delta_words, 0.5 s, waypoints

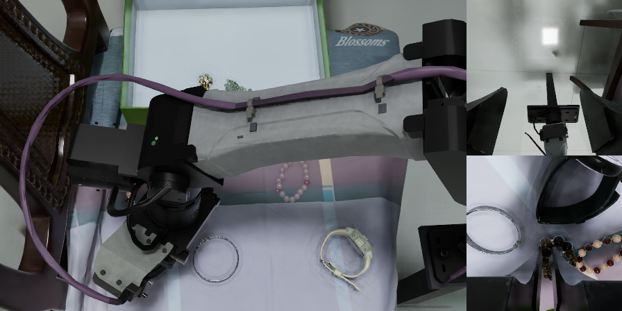R -59 682 171, -12 97 -23, -86 1 50, 10. L -500 398 366, -1 89 45, 100 -2 5, 87. Camera 698, 0 93 36, 100 0 0

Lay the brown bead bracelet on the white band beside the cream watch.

R right 4 up 29 away 1 tipaway 1 close 7 L right 0
